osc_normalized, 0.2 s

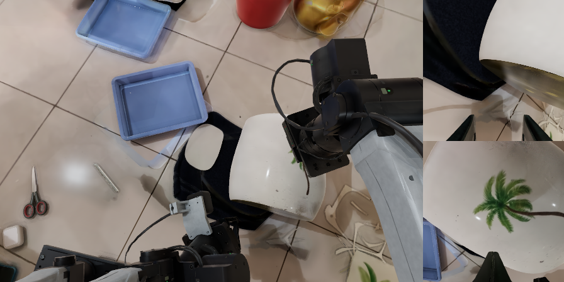R 327 -146 292, 11 2 -99, -84 -53 -11, 0. L 169 -48 170, 55 -32 -77, 39 -71 58, 36. Camera 158 -16 773, 29 7 -95, 22 -98 0

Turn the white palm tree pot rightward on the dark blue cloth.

[0.002, -0.003, -0.130, -0.023, 0.102, 0.000, 1.00, 0.033, -0.018, -0.062, -0.009, 0.010, 0.015, 0.28]
